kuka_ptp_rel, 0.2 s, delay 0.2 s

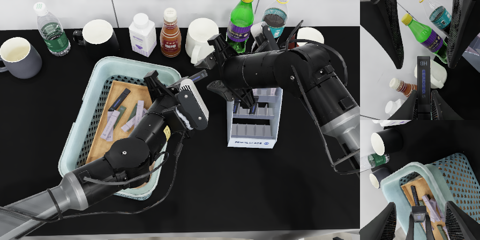R joints 25 87 -90 19 60 70, 345 -77 276, 42 51 -75, -59 -47 -66, 45. L joints -60 89 -69 76 30 -37, 333 -33 261, 82 -45 -37, -56 -47 -68, 12. Camera -5 4 856, 40 -3 -91, -6 -100 1

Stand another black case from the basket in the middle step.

R: PTP_REL {A1 -0.09, A2 0.09, A3 0.05, A4 0.09, A5 0.03, A6 0.09}
R: GRIP(7.6)
L: GRIP(8.3)
